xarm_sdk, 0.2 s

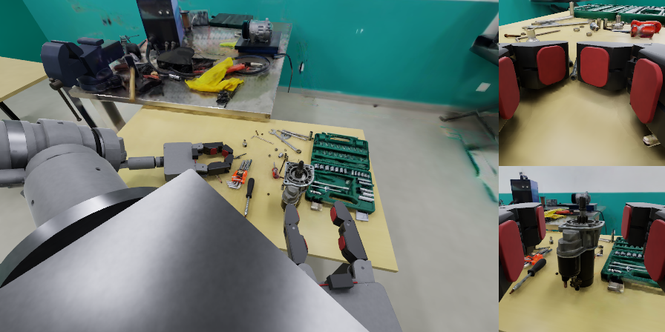R 430 130 202, 66 75 4, 75 -66 -1, 106. L 528 551 19, 85 -48 -20, -50 -86 -6, 2. Base. Head 46 48. Camera 118 44 690, 47 48 -75, 71 -70 0
right.set_servo_cartesian([430.2, 130.3, 201.9, -8.1, -88.0, -123.2])
right.set_gripper_position(850)
left.set_servo_cartesian([528.3, 551.1, 19.0, -164.1, -78.2, -45.6])
left.set_gripper_position(15)
base.move(0.0, 0.0, 0.0)
head.move(45.7, 48.3)

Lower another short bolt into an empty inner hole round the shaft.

right.set_gripper_position(845)
left.set_servo_cartesian([527.6, 549.3, 21.8, -167.3, -78.1, -42.4])
left.set_gripper_position(0)
